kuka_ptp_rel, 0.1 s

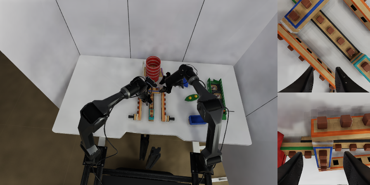R joints 18 124 -104 31 67 98, 419 -63 77, 0 51 -86, -100 -1 0, 54. L joints -42 103 -85 5 63 -1, 314 46 112, 19 -12 -97, -68 -73 -4, 28. Camera -149 49 993, 49 3 -87, 7 -100 1

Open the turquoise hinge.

R: PTP_REL {A1 -0.12, A2 -0.16, A3 -0.13, A4 0.00, A5 0.06, A6 -0.41}
R: GRIP(55.8)
L: PTP_REL {A1 -0.46, A2 -0.27, A3 0.49, A4 -2.66, A5 -0.08, A6 10.03}
L: GRIP(27.2)
